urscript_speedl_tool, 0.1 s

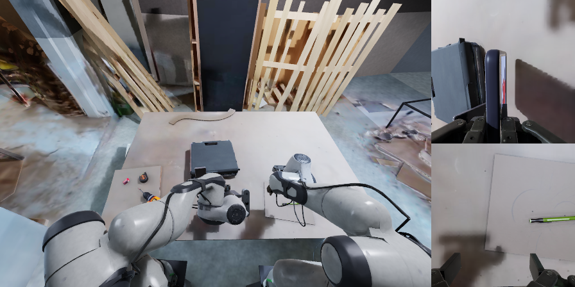R 379 928 443, 0 100 0, 100 0 -3, 88. L 70 877 411, -3 82 56, -1 56 -83, 14. Camera 1109, 1 74 67, 100 -2 0

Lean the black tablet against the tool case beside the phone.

speedl(in_tool([0.000, 0.000, 0.000, 0.00, 0.00, 0.00]), a=5) # right
rq_move(0) # right
speedl(in_tool([0.005, -0.115, 0.018, -0.47, -0.01, -0.05]), a=5) # left
rq_move(254) # left
